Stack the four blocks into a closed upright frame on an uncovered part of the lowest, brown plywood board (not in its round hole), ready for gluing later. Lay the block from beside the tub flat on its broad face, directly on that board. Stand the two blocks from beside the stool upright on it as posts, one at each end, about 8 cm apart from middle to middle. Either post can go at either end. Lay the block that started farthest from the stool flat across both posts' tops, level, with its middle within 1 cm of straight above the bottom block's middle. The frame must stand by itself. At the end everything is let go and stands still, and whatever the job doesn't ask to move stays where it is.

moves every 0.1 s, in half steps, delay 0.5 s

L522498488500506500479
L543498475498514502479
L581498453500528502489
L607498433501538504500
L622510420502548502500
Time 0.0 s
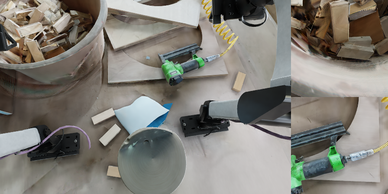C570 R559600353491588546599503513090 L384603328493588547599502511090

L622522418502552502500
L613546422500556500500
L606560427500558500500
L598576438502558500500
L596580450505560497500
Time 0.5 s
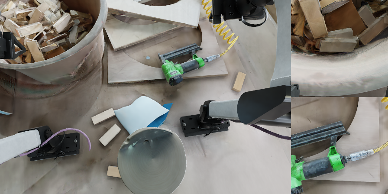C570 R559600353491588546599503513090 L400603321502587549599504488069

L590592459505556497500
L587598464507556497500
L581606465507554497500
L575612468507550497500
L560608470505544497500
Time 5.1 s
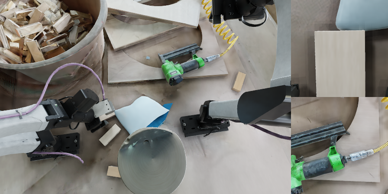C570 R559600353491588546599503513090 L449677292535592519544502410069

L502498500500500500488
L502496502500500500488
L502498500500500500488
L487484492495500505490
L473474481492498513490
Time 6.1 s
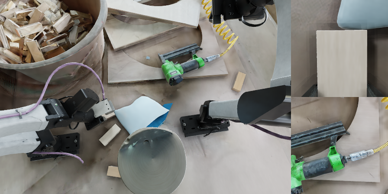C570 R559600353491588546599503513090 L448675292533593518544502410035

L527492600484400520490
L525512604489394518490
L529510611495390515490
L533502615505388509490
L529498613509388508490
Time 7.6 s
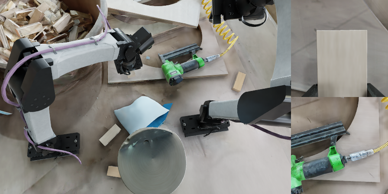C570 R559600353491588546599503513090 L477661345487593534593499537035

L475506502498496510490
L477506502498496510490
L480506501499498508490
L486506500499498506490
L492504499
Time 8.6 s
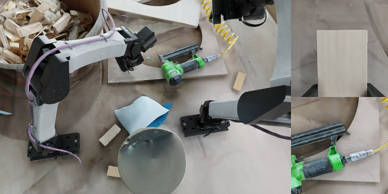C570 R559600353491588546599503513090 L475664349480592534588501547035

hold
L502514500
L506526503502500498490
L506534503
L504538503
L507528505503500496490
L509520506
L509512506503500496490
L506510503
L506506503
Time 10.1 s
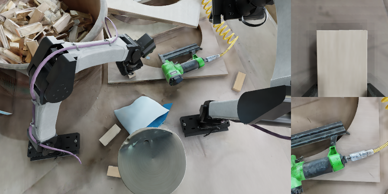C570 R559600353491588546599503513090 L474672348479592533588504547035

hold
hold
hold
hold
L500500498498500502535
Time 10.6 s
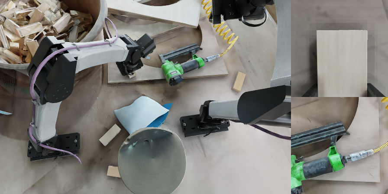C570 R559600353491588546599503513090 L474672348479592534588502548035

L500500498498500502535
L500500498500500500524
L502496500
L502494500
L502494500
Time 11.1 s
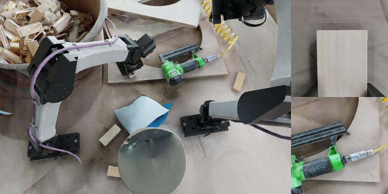C570 R559600353491588546599503513090 L474672348480592534588502548045

L502494500
L499482494498500502500
L496470487497500504500
L498446477495504505500
L502424468495508505500
L505402438495520507500
L510384408492534509500
L509382376492550511500
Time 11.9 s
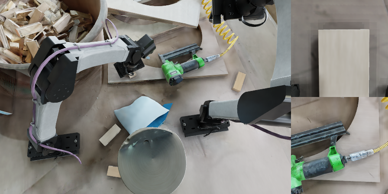C570 R559600353491588546599503513090 L474672348478592533588504548069

L497394355487558514500
L480412344487564518500
L476420344487566518500
L470430345489570514500
L466434346492572511500
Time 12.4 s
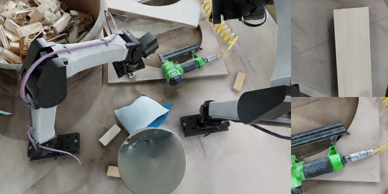C570 R559600353491588546599503513090 L476657337480592533593507537069

L462442347495576507500
L461444351497578504500
L462452355499582496500
L464458360502584490500
L467468364503588480500
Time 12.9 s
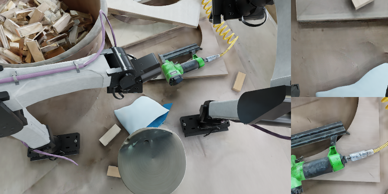C570 R559600353491588546599503513090 L473641307487592537599515495069

L474474368502590474500
L483486375504590466500
L495494377503588460500
L501512378504588456500
L505520379502586452500
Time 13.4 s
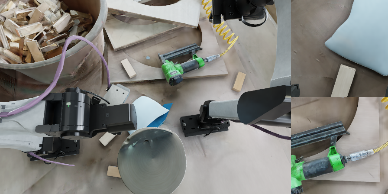C570 R559600353491588546599503513090 L466632279513591539583512445069

L505538387504580452500
L506548394504576452500
L503560411505564458500
L499564427504554464500
L499552449505540472500
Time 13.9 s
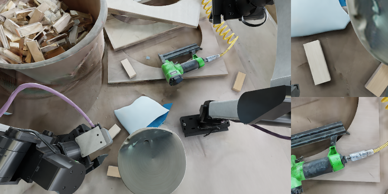C570 R559600353491588546599503513090 L459635255550584521538500408069

L496540465503528480500
L506510477499516484500
L511492482496508485500
L515484484494504487500
L513484486496504489500
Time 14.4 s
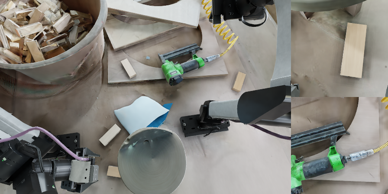C570 R559600353491588546599503513090 L455654241567575499495503400069

L510488488495504491500
L508490489497504493500
L508492491497504493500
L505494495
L503496496
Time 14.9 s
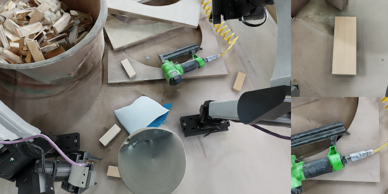C570 R559600353491588546599503513090 L455656240570572496491504401069

hold
hold
hold
hold
L516510489495504495500
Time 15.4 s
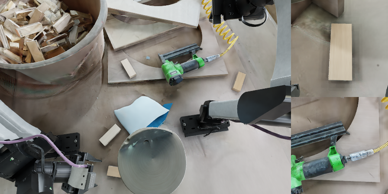C570 R559600353491588546599503513090 L456655238572569494489503401069

L535520476488508488500
L543544477490510490500
L548556480490510490500
L542550481489508492500
L536540480489506492500
L530522477487506492500
L528516480487504492500
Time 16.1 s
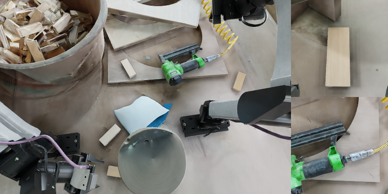C570 R559600353491588546599503513090 L459660238573568493488503401069

L523512484489502494500
L516512489490502496500
L512510492492502499500
L505514495496502501500
L503510494
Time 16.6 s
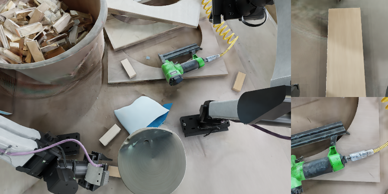C570 R559600353491588546599503513090 L462673239571570494486505401069

L501506494
L501500494
L501502496
L498502498
L498504498
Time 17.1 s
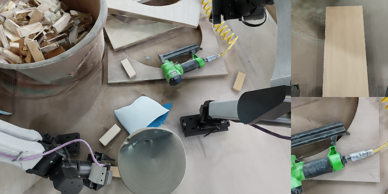C570 R559600353491588546599503513090 L463676239571570494486506401069

L498504498
hold
hold
hold
hold
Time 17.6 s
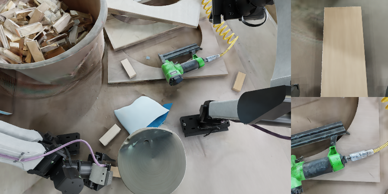C570 R559600353491588546599503513090 L464676238571570493486505401069

hold
L500500500500498500460
L500500500500498500460
L500500500500498500472
L500498500500498500488
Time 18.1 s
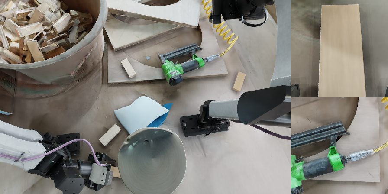C570 R559600353491588546599503513090 L464677238571570492485503401069

L500498500500498498489
L500498502500498500489
L490500510505498507490
L478500519510500514490
L471482515513504519490
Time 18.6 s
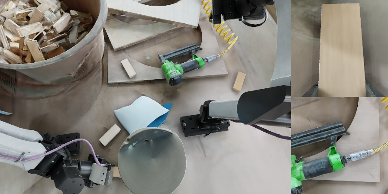C570 R559600353491588546599503513090 L464677238571570492485503401034

L468464509513510520490
L461448491514526527490
L447446479516542537490
L430446472520558546490
L418444469522568550490
L415430473520574548490
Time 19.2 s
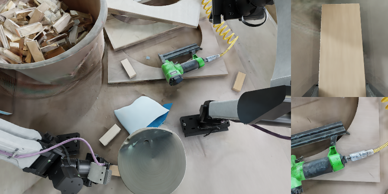C570 R559600353491588546599503513090 L462673239569572493485505401034

L417416477518578546490
L439398489516576535490
L458388497516572525490
L495388515520560512490
L526388525523552498490
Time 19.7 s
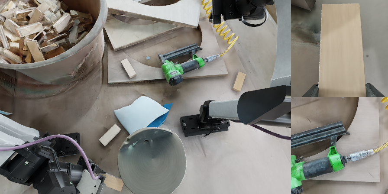C570 R559600353491588546599503513090 L456656232552583481457506410034

L560402549528536489490
L580412565533528483490
L589430584539518484490
L594442600543512485490
L589458617548506490490
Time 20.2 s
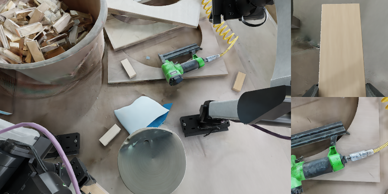C570 R559600353491588546599503513090 L459631232538589476430511430034

L586466627552502495490
L574478637553500501490
L567486642554498507490
L551498649552496515490
L543504652553496521490
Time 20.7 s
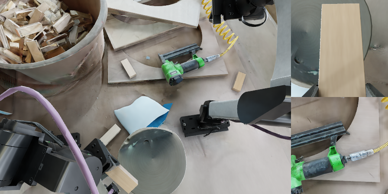C570 R559600353491588546599503513090 L480616250547588493429533438034

L526514655550496529490
L515520657548496537490
L500528654545496544490
L488534652542498550490
L471544645537498557490
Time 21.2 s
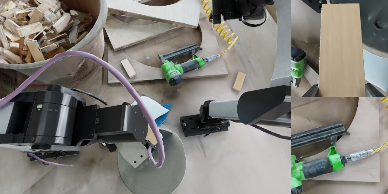C570 R559600353491588546599503513090 L494614279542587525431548446034

L459548643532498562490
L448552633527500568490
L439556627522500571490
L432556610514502571490
L433554596508502568490
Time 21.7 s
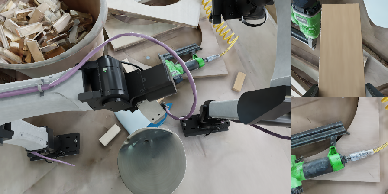C570 R559600353491588546599503513090 L496622310517585550423543453034

L443540569505502554490
L453530547501500541490
L468512523499502526490
L480500511499502518490
L483496503498502514490
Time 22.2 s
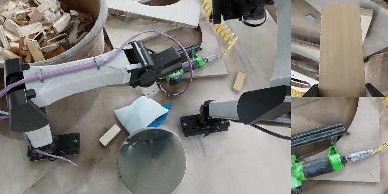C570 R559600353491588546599503513090 L488635335483578560413516454034

L486496502498502512490
L484498499496502513490
L484498499496502513490
L486500500496500511490
L488502500497500508490
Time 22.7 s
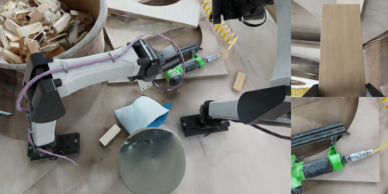C570 R559600353491588546599503513090 L484639340473574562411506454034

L492502499
hold
hold
hold
hold
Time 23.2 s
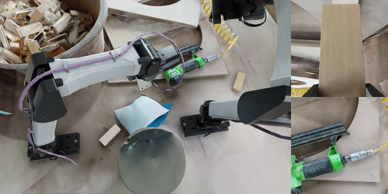C570 R559600353491588546599503513090 L482639340470574561411501455034

hold
L496500526500504498490
L489500551502506498490
L476504579503506496490
L466504591503504496490
L466508590503504494490
L471510582505504493490
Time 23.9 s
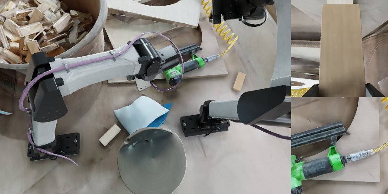C570 R559600353491588546599503513090 L482639341469574560411500455034

L484520556503504492490
L496526534503504492490
L507526516501504492490
L511526506501504492490
L510522504499502492490
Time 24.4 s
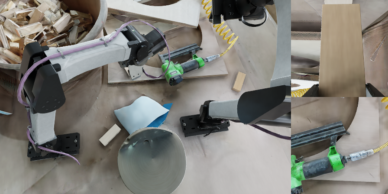C570 R559600353491588546599503513090 L472642357467573560411498454034

L508520501499502494490
L508514501499502494490
L508512501499502494490
L508510499499500494490
L508510499499500494490
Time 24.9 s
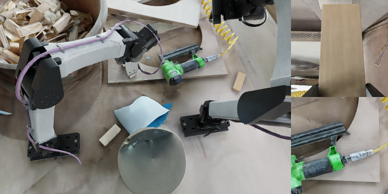C570 R559600353491588546599503513090 L470646361467573560411498454034

L508508499499500494490
L506508499
L504506499
L504504501
hold
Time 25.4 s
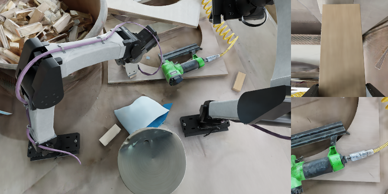C570 R559600353491588546599503513090 L470647361468573561411498455035

hold
L500502500500500498535
L500500500500500498535
L500500500500500500523
L498496500
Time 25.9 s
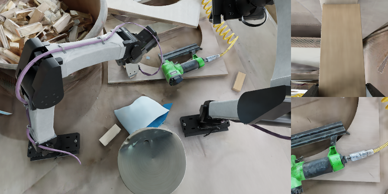C570 R559600353491588546599503513090 L471648361469573560411499455035

L498496500
L498496500
L495486491498498502500
L495476483497498504500
L501458470498492498500
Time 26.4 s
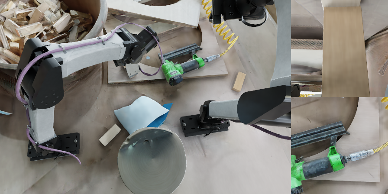C570 R559600353491588546599503513090 L471649361470574560411500455068

L507442459500486490500
L508446430501468470500
L507456400502454454500
L496474373502440443500
L486490361500430439500
L476506360498424441500
L475514362498420441500
L473514361498418441500
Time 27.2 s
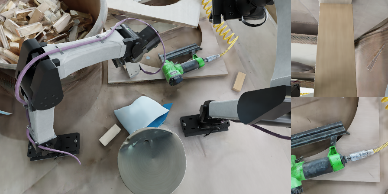C570 R559600353491588546599503513090 L471644354469577556417507444068

L475510362500416443500
L477506364500416443500
L479504366500414443500
L476504368500414441500
L480504373498414439500
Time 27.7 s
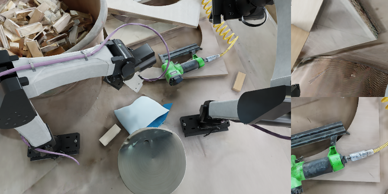C570 R559600353491588546599503513090 L465646328475586544453529417068

L487504378497416437500
L492506383495416434500
L495510388491418435500
L496514392487420435500
L498516404482428440500
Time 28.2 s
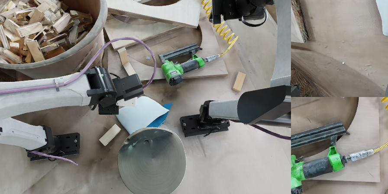C570 R559600353491588546599503513090 L457649301485593535506536407068

L499518415479436446500
L498516439483454458500
L496514455487472471500
L500506476493484483500
L504502487496490489500
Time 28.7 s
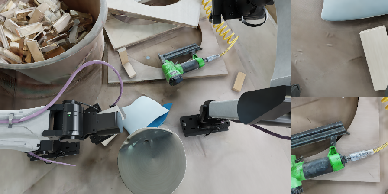C570 R559600353491588546599503513090 L453653277506596529554521418068

L507498493499494492500
L505498495499498494500
L503498494
L503498496
L503498496
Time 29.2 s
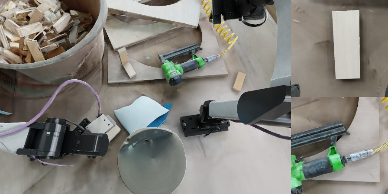C570 R559600353491588546599503513090 L452656268517596524570505429068

hold
hold
hold
hold
L510520500501498496500
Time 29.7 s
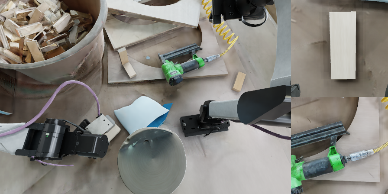C570 R559600353491588546599503513090 L452656267519595523571503430068

L522538500500498490500
L520562499499498492500
L518572499501496492500
L514566498501498494500
L512556500501498494500
L514540502501498494500
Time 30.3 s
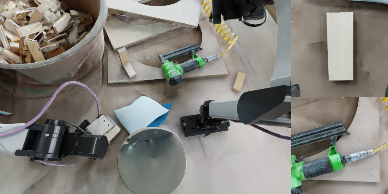C570 R559600353491588546599503513090 L453658267520595523571502430068

L512532502501498496500
L508524501
L506522503502500500500
L500518502
L497516504
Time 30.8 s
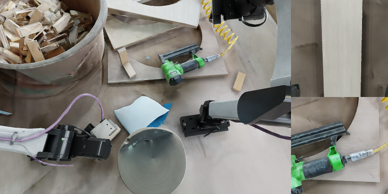C570 R559600353491588546599503513090 L452672267520595523572502430068

L497510504
L499506504
L502504502
L499504504
L497504504
